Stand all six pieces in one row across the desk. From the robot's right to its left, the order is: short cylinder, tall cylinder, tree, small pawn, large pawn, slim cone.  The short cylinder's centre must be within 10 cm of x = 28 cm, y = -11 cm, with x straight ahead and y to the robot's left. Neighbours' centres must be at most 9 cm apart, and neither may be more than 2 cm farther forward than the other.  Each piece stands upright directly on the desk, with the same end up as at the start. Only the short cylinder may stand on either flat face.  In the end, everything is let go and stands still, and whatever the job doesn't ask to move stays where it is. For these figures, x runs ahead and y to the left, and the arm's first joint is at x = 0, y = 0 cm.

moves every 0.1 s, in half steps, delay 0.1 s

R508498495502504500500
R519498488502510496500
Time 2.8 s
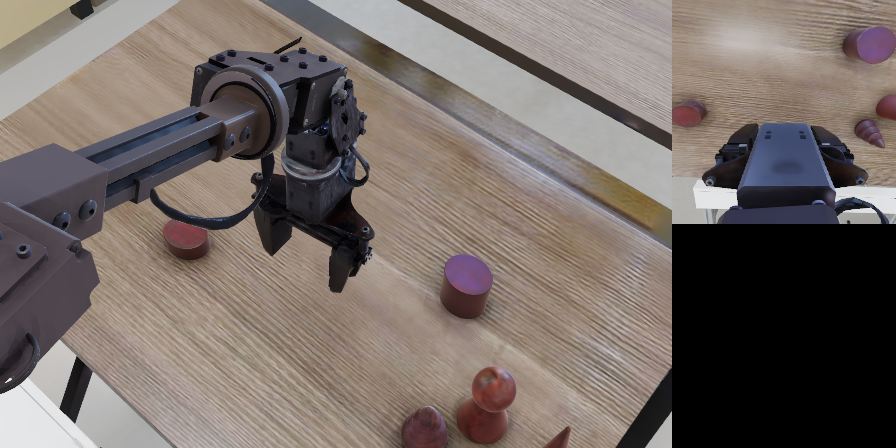C554 R494626332497600491418503557050

R534494479503522494500
R550488470505532494500
R561484461507538491500
R564484456507540491500
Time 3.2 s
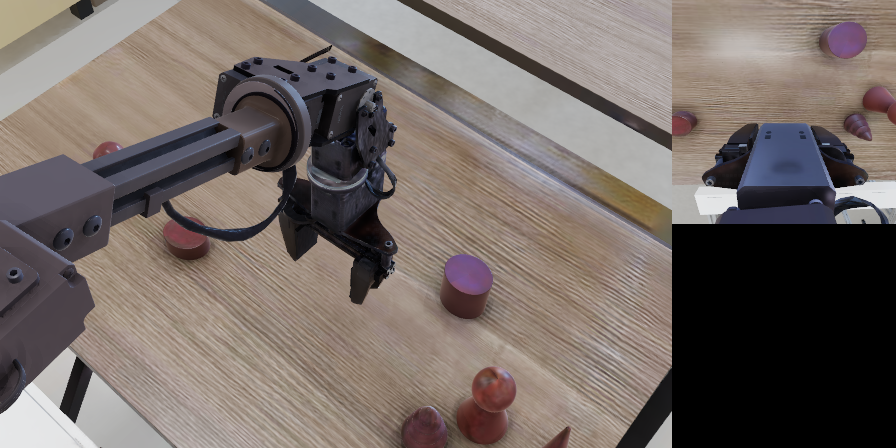C554 R501624327499600494428503570050

R564484452507542493500
R564484452505542494500
R564484452506542495500
R564482452506542495500
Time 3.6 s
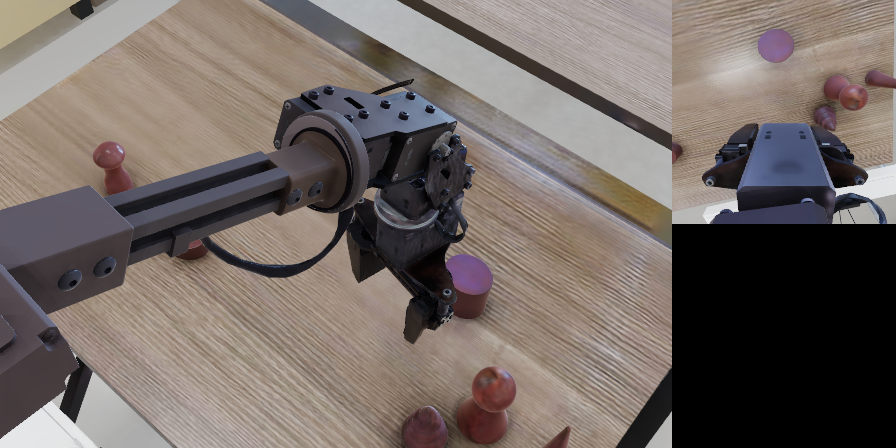C554 R512621320501600498449502586050

R560486449504542498500
R554488451504540498500
R535494463502528500500
R529506469500522502500
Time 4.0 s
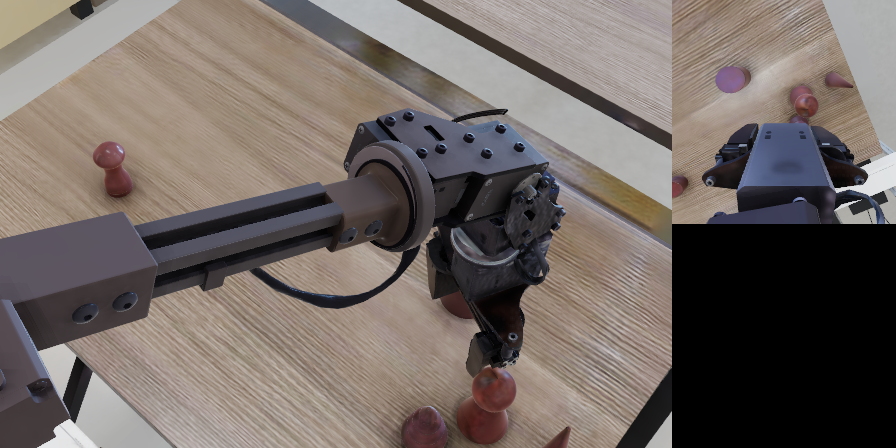C554 R522618313504600503470499595050

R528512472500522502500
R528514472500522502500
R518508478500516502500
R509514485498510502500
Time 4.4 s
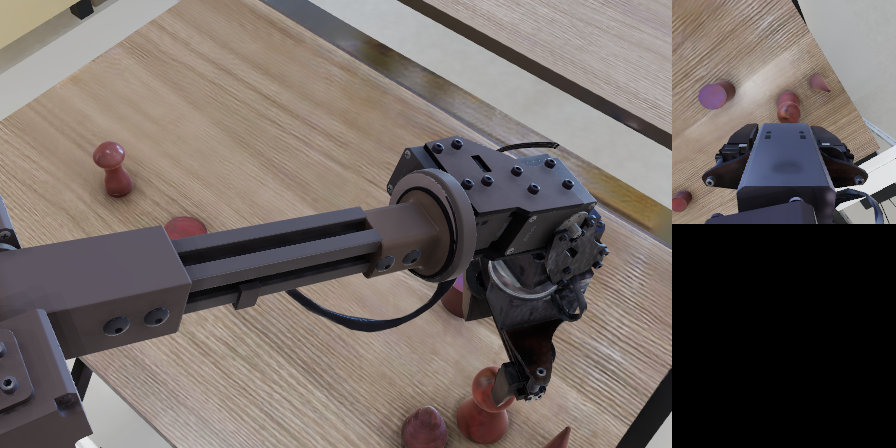C554 R526619309503600503480498598050

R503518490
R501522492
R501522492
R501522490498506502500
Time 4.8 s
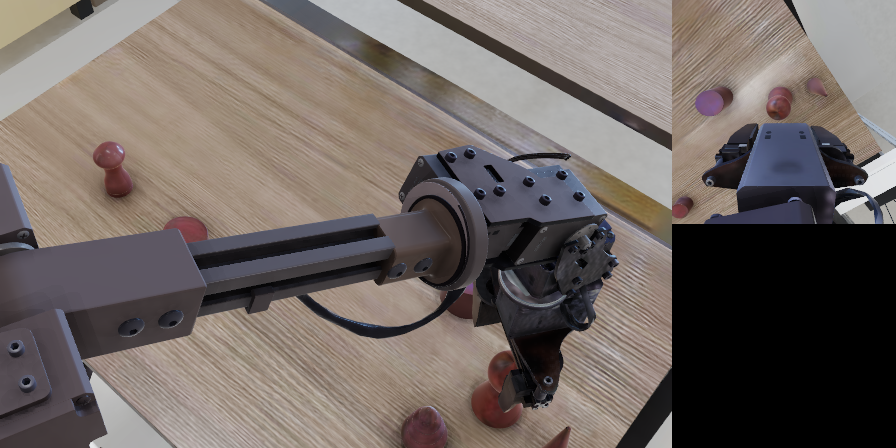C554 R527621309503600503481497598050

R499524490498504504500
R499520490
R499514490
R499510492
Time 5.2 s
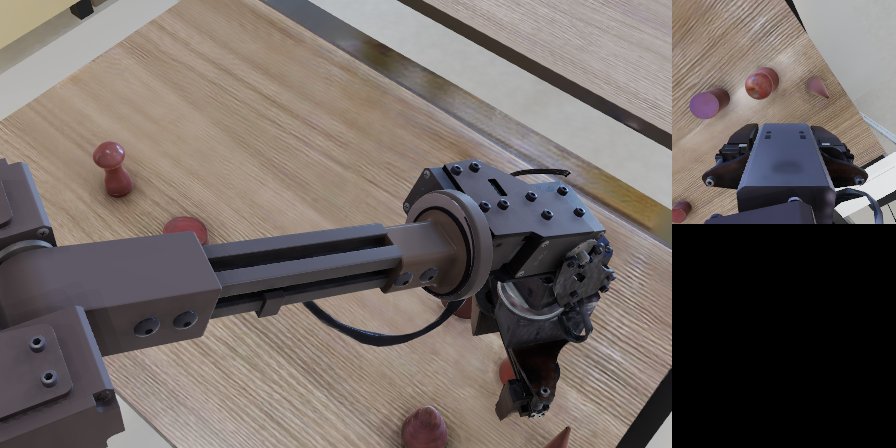C554 R527623309502600503482497598050

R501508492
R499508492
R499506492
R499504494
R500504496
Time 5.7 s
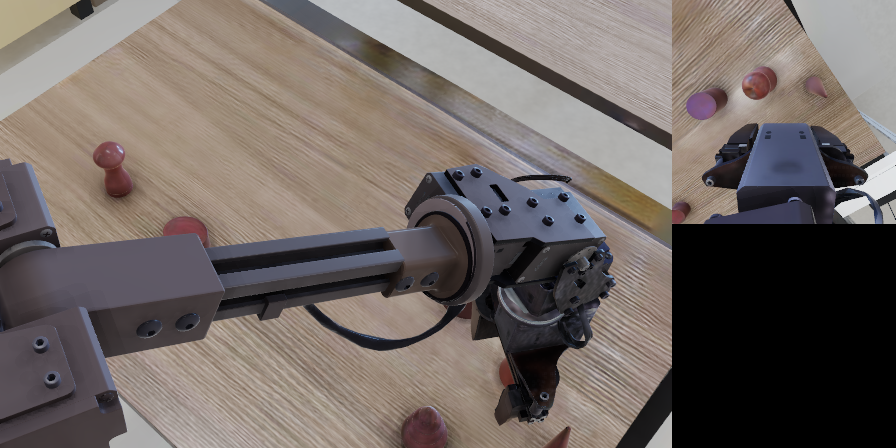C554 R527624308501600503483497599050

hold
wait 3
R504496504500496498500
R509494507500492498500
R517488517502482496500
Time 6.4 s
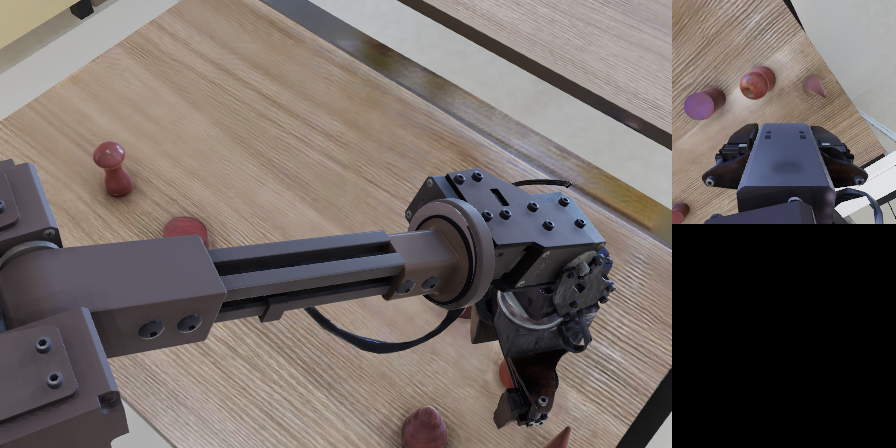C554 R527624308501600503483498599050

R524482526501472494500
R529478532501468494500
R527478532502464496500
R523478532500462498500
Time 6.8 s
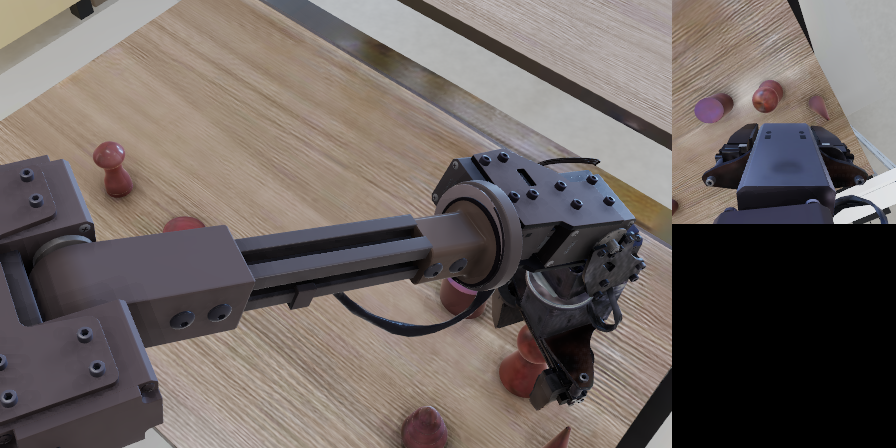C554 R533621311505600505463497593050

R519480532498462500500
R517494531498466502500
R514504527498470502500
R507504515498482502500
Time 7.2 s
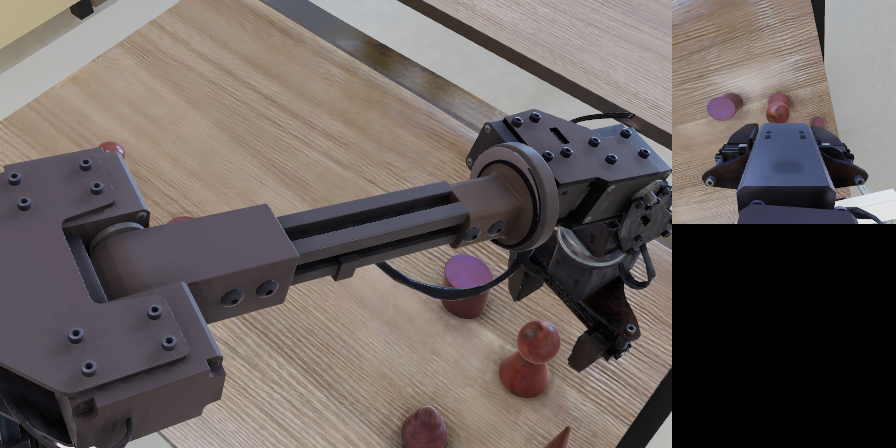C554 R536619316503600505443498582050

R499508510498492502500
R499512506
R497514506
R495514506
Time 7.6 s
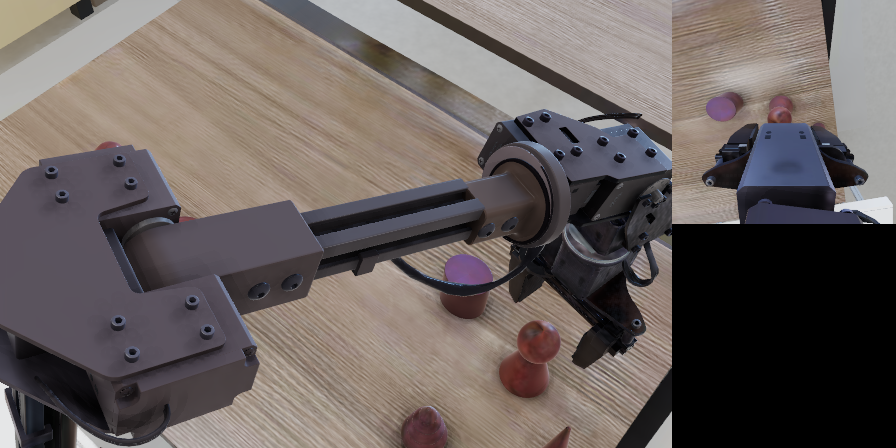C554 R537621316501600504441498581050

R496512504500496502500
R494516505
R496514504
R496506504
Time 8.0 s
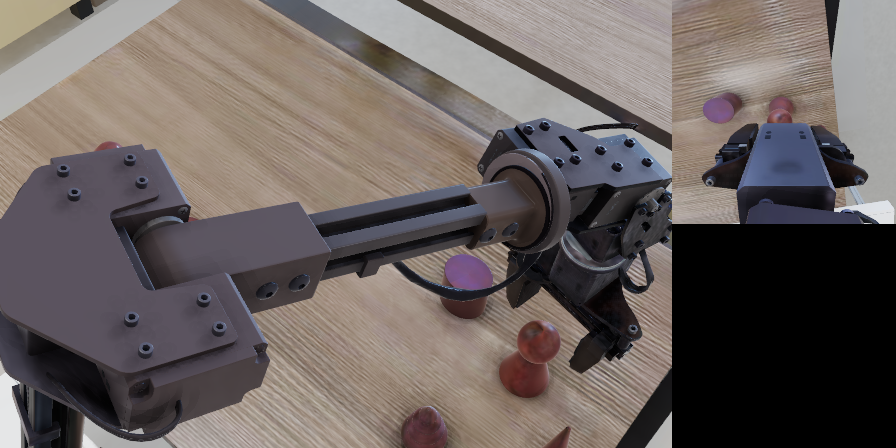C554 R537623316501600503440498580050

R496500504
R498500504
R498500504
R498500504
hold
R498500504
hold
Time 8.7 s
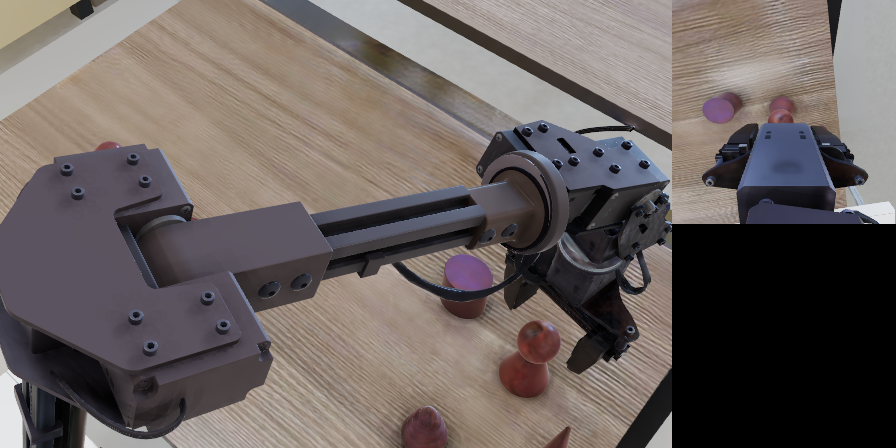C554 R536624317501600503440498580050

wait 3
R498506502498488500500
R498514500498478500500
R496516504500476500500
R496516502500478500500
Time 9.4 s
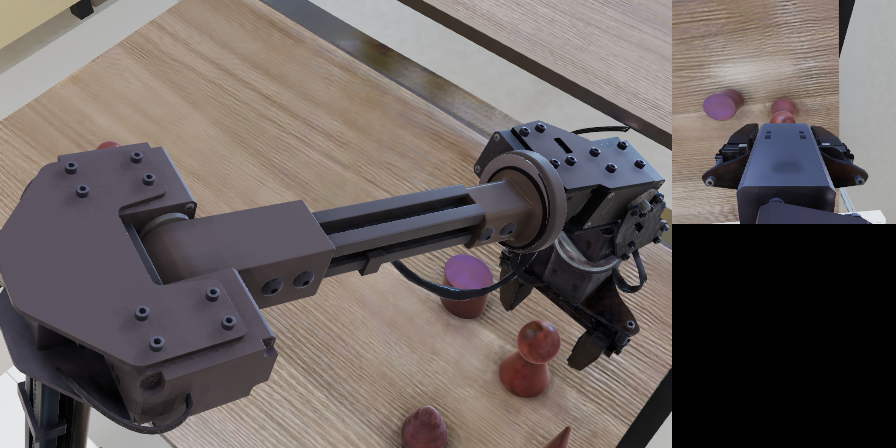C554 R536625317501600503430498572050

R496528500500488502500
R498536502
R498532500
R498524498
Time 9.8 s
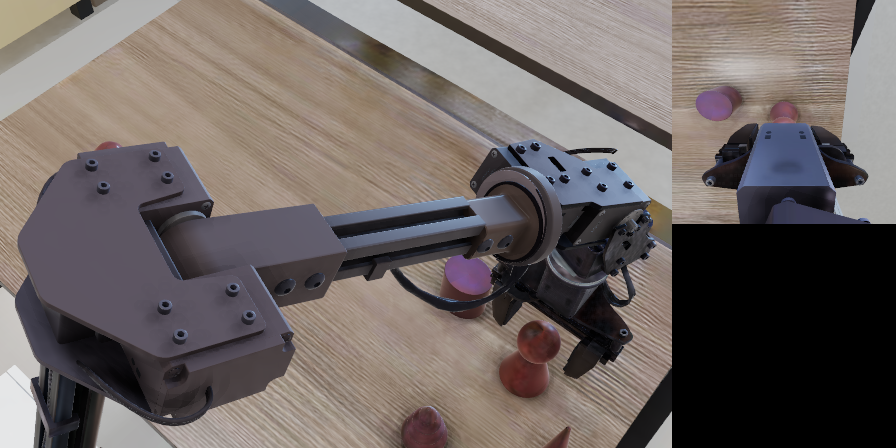C554 R536631317500600503426498568050

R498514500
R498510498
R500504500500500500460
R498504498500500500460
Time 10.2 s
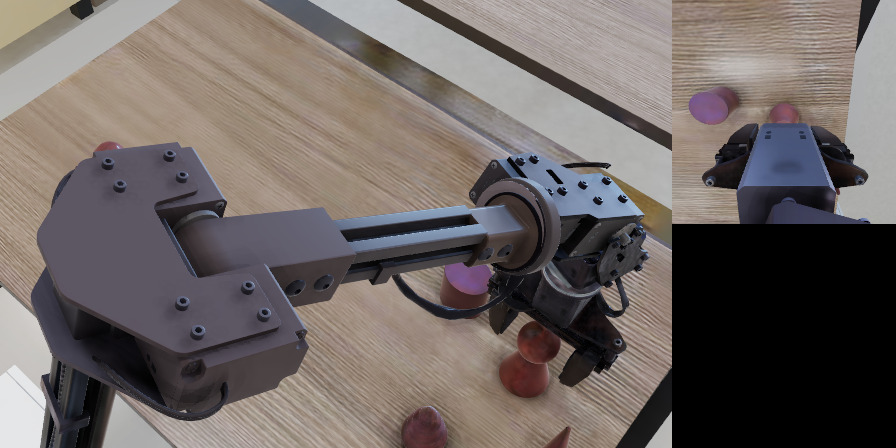C554 R536633317500600503426498568038

R500502500500500500463
R498502500498500500471
R500500500500500500471
R498502500500500500471
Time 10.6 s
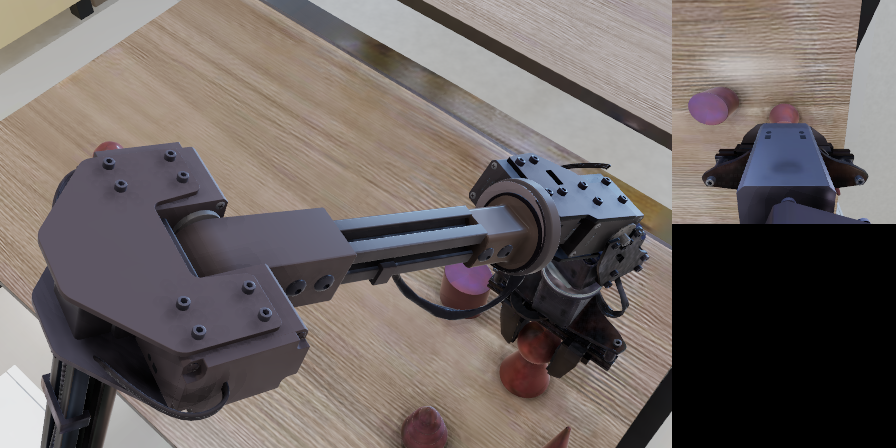C554 R536633317500600503426498568030

R506486503502500496490
R513468507505500492490
R513450507505500492490
R508438505503500494490
R500440500500500500490
R487454493497500506490
R492474495
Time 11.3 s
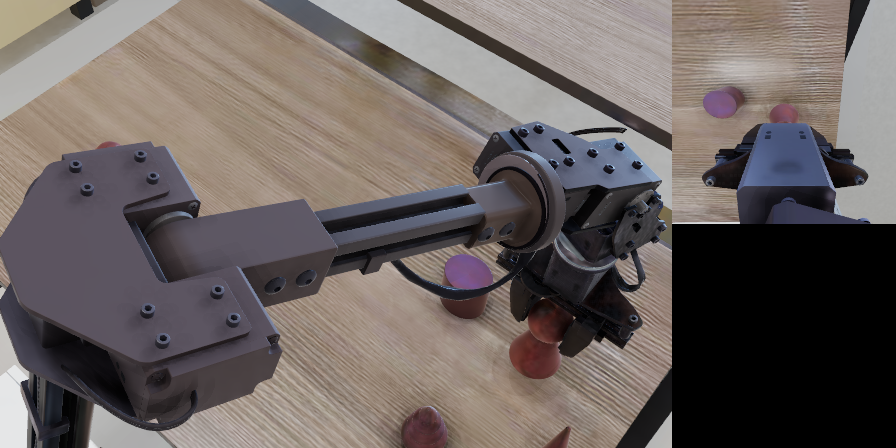C554 R535624317499600503426497567030

R500484500
R502488502
R504488502
R502490500
R502488500
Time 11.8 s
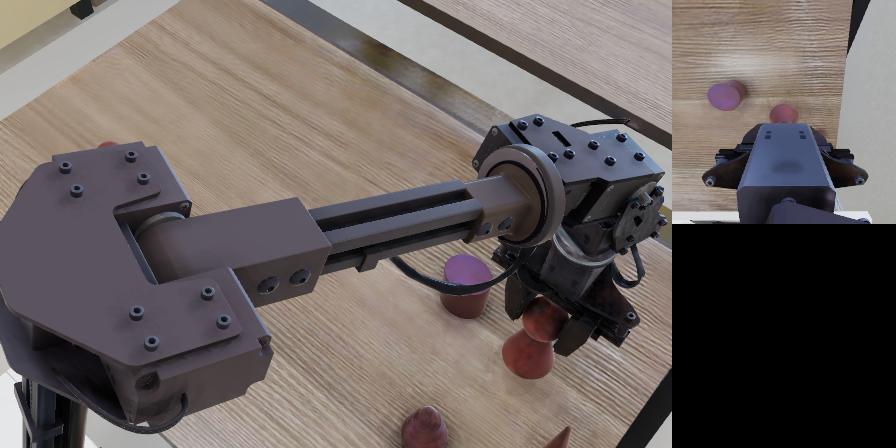C554 R535623317499600503426497567030

R502490502
hold
hold
hold
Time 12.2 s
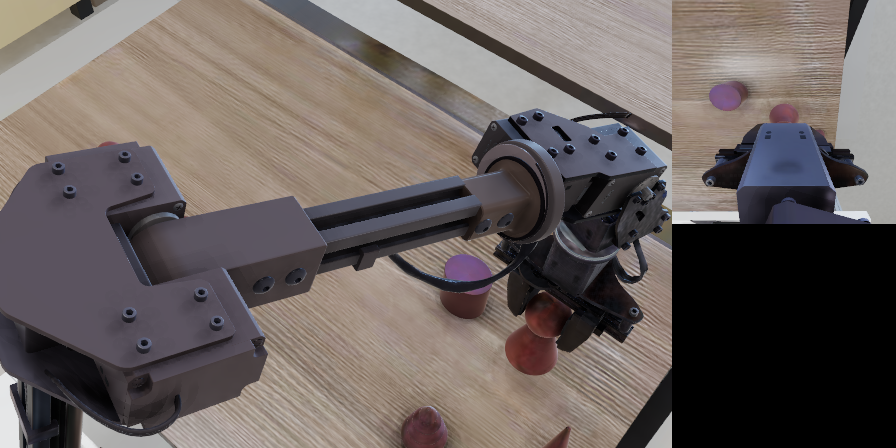C554 R535622317499600503426498567030

hold
R503486508502500496490
R501476514503498494490
R481476532504492496490
R458482546502488498490
R455490542500490500490
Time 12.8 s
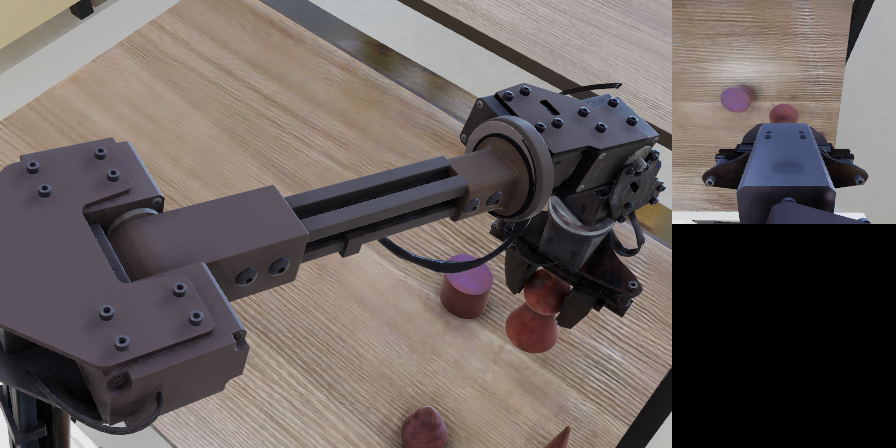C554 R533617323503600505423499564030

R452498544498488502490
R446504545498488502490
R440508549498488502490
R459504532498490502490
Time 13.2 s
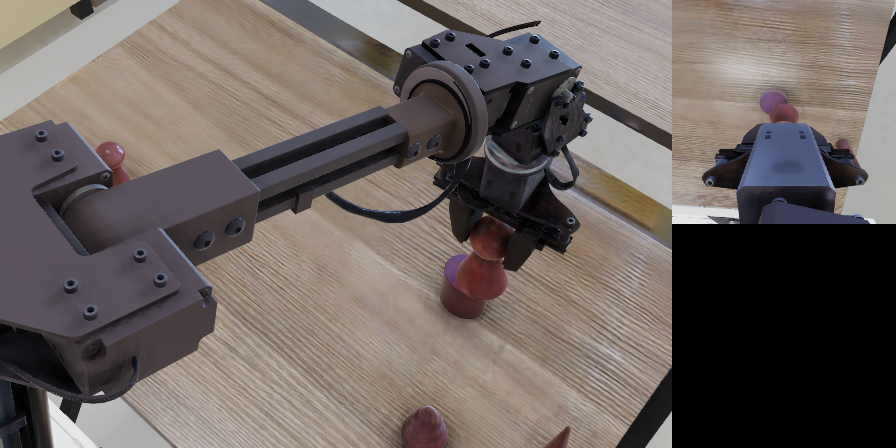C554 R523617332502600505418498558030

R461506532498490502490
R453508540498490502490
R442508547498488502490
R459506534498490502490
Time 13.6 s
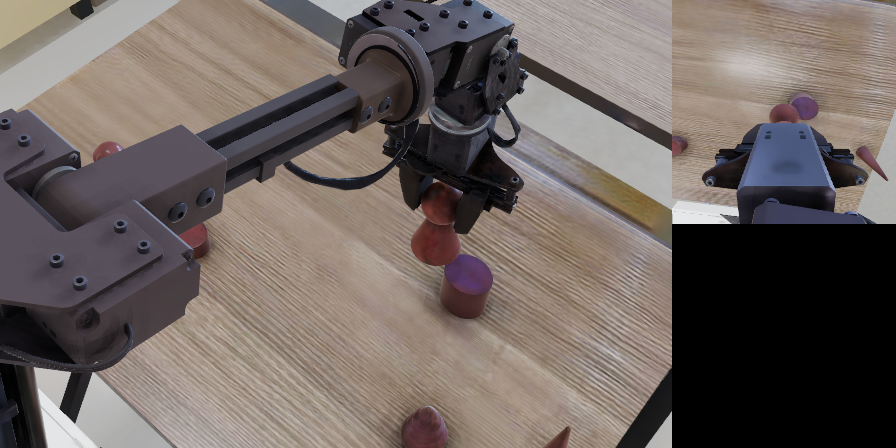C554 R515617340501600505414498552030

R461506532498490502490
R455508540498490500490
R444512547496488502490
R461508534498490502490
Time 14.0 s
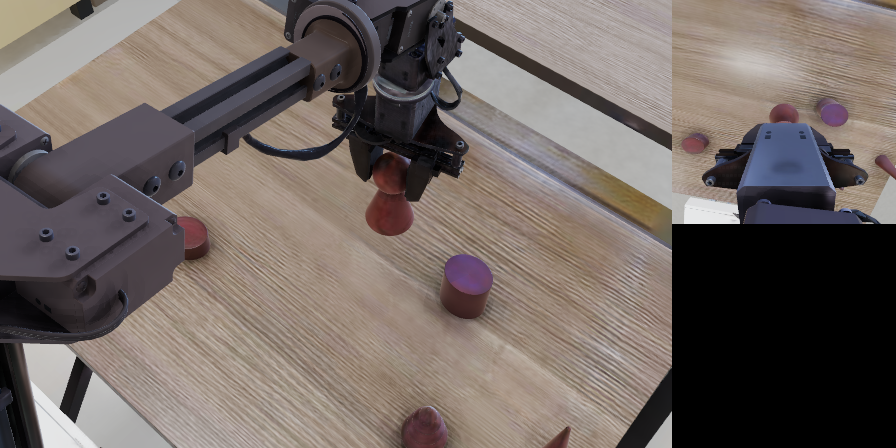C554 R506617347500600505411498546030

R463510535498490500490
R457510542498490500490
R446510551498488502490
R461510534496492502490
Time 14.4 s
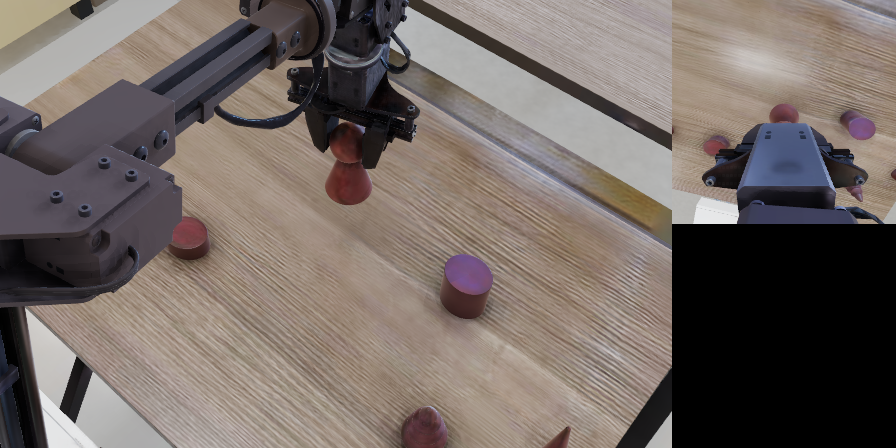C554 R498618355499600505408497540030

R463516531496492500490
R457520542498490500490
R452526548498488500490
R453538542498488500490
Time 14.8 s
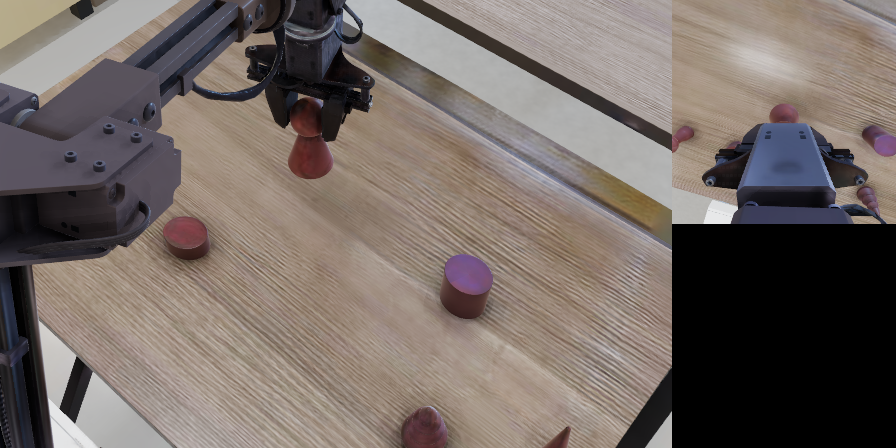C554 R490620363499600504406497533030

R464546529498492500490
R478544520
R483536517498498500490
R489526511
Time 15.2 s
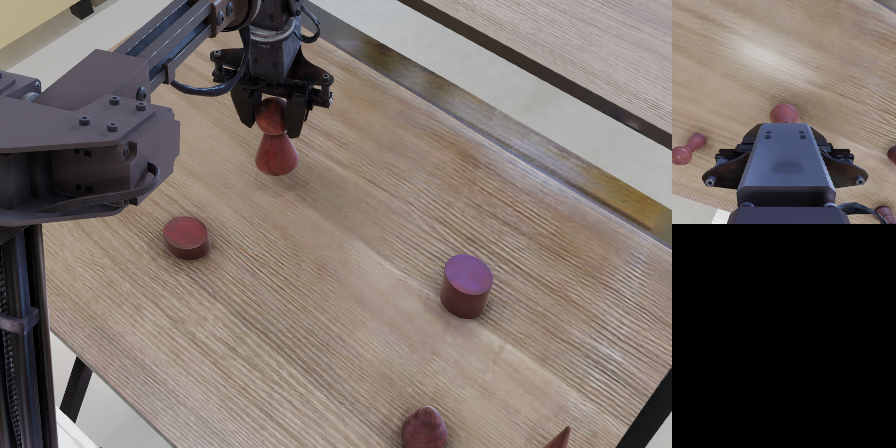C554 R485626367498600502404497529030

R496524504
R500524502
R500526500
R500524498
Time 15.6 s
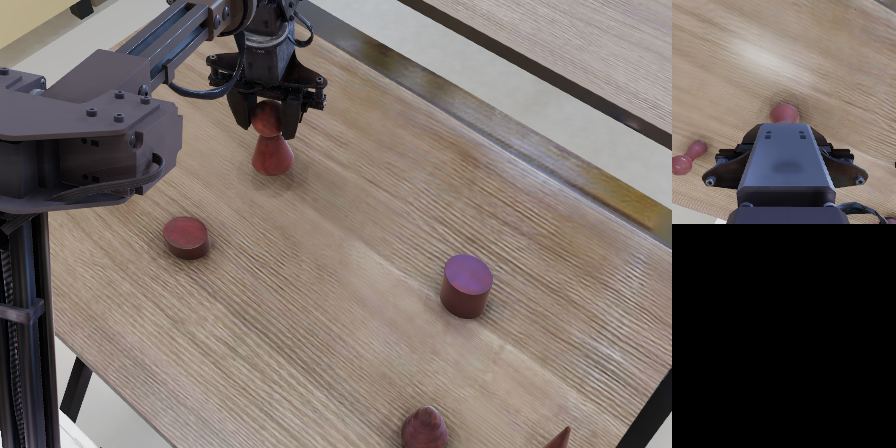C554 R484629369498600504404497529030

R502526498
R500526498
R500524496
R500516496
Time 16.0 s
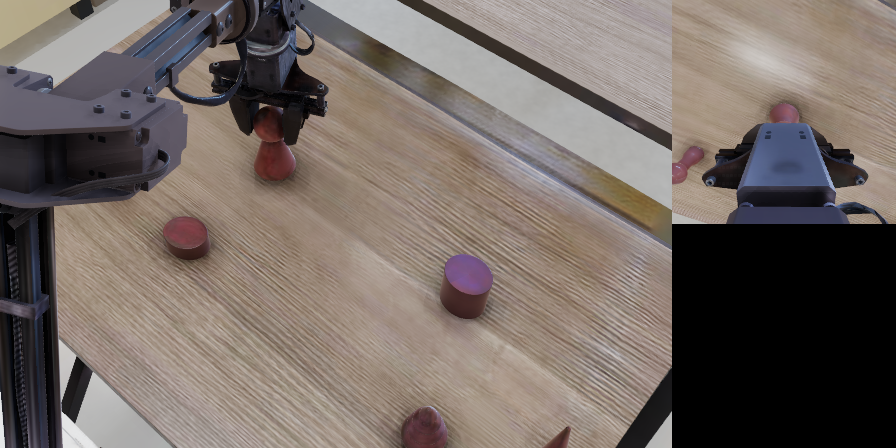C554 R484631369498600504404497529030

R500514496
R502514496
R501512494
R500512496496500502522
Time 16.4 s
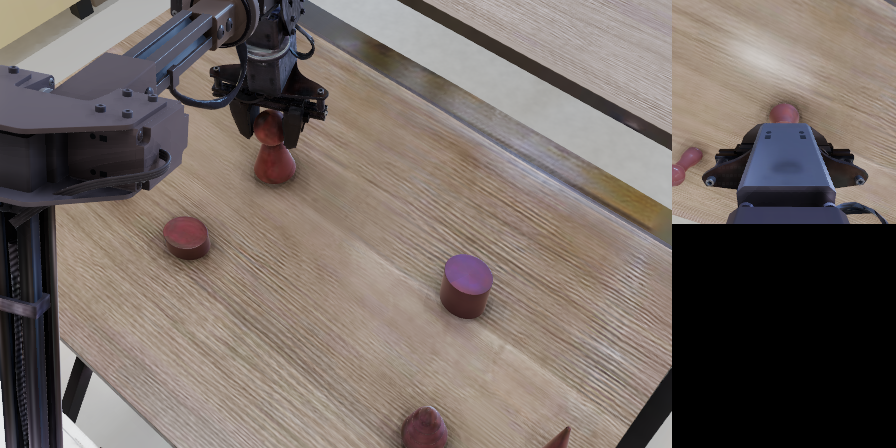C554 R484632369498600504404497529030

R500510496498500500522
R500510496498500500519
R502508498
hold
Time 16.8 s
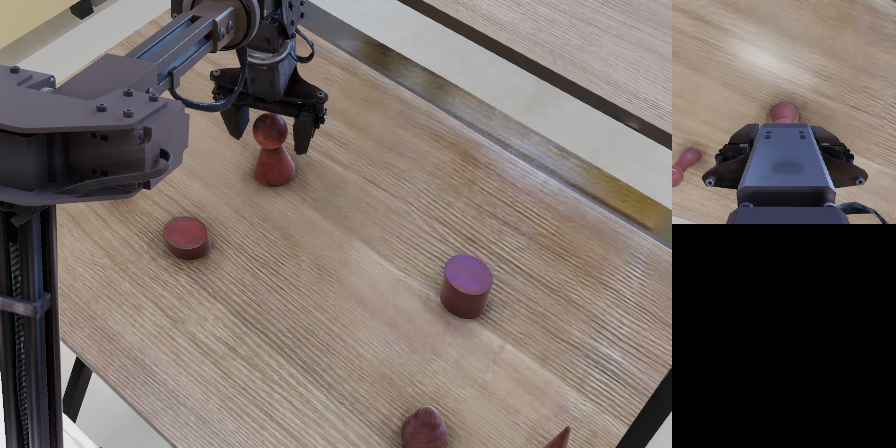C554 R484633369498600503404497529049

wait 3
R500488504504500500500
R503474510508500497500
R505448514510502497500
R503428516510500497500
